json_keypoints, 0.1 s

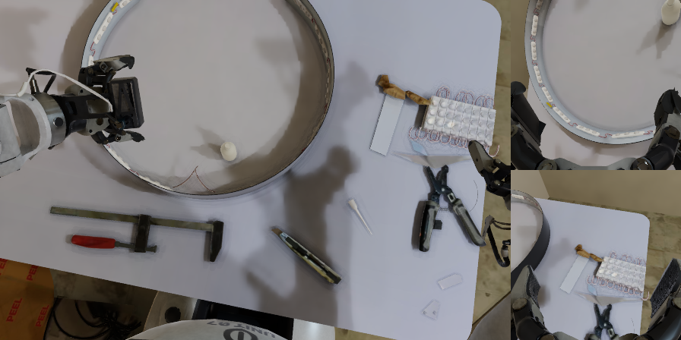R 454 -350 286, 93 25 -28, 25 -97 -2, 120. L 426 250 228, 56 -49 -67, -83 -25 -51, 120. Camera 220 3 897, 18 3 -98, 19 -98 0
{"right": {"points": [342.9, -379.3, 319.9, 436.7, -281.9, 287.8, 471.9, -417.5, 285.1]}, "left": {"points": [358.7, 308.4, 308.2, 368.0, 232.0, 192.5, 483.7, 267.4, 263.3]}}

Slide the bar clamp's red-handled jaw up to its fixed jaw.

{"left": {"points": [320.4, 347.2, 279.2, 305.7, 280.3, 158.3, 433.0, 298.2, 214.2]}}
